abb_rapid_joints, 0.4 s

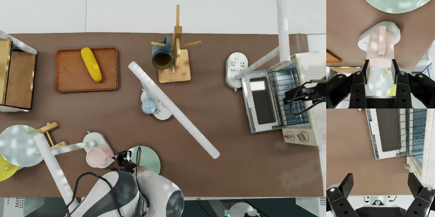R joints 2 2 -6 -92 -1 86 -1, 534 -440 304, -15 0 -99, -2 -100 0, 88. L joints -32 -9 -26 -128 25 93 36, 319 177 165, 13 62 -77, -99 15 -4, 40. Camera 456 -6 864, 11 0 -99, -1 -100 0
T_ROB_R: MoveAbsJ [1.6,2.1,-5.6,-92.3,-1.2,86.2,-1.3], vmax, fine, tool0;
T_ROB_R: g_MoveTo 87.6;
T_ROB_L: MoveAbsJ [-32.1,-8.8,-26.4,-128.2,25.1,93.1,36.1], vmax, fine, tool0;
T_ROB_L: g_MoveTo 40.1;

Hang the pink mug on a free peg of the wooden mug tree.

T_ROB_L: MoveAbsJ [-32.2,-6.4,-26.6,-129.5,26.9,94.7,36.5], vmax, fine, tool0;
T_ROB_L: g_MoveTo 40.4;
